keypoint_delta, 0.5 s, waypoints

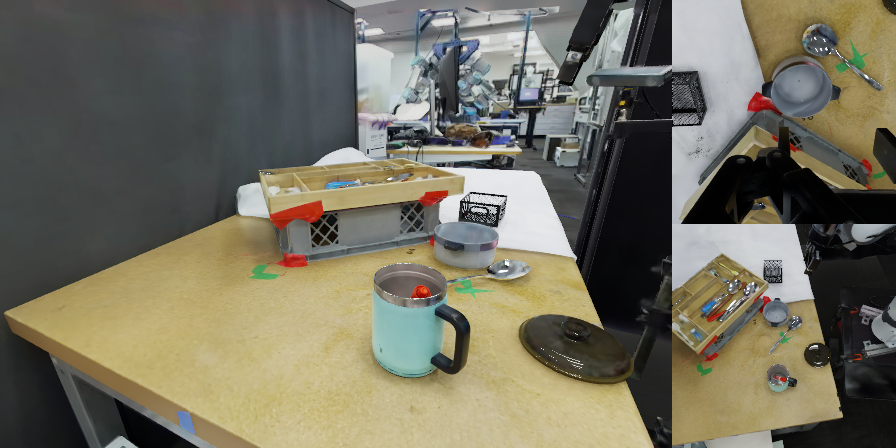R 373 -31 568, -24 96 10, -58 -6 -81, 65. Camera 313, -1 34 94, 100 4 0

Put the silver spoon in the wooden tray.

R401672435479483513576517554
